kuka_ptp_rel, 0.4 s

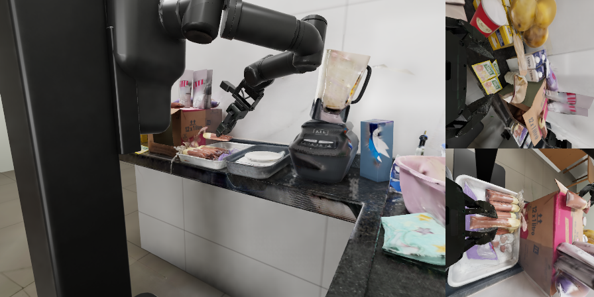R joints -78 -43 90 -111 -50 40 31, 399 19 110, -3 61 -79, 100 4 0, 26. L joints 20 21 67 -110 -4 28 -96, 264 545 161, 72 -41 -57, -48 -88 3, 95. Camera -508 -643 299, 79 57 -21, 58 -81 0

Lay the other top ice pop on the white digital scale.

R: PTP_REL {A1 0.06, A2 -0.27, A3 -0.10, A4 -0.25, A5 -0.26, A6 0.20, A7 -0.32}
R: GRIP(0.0)
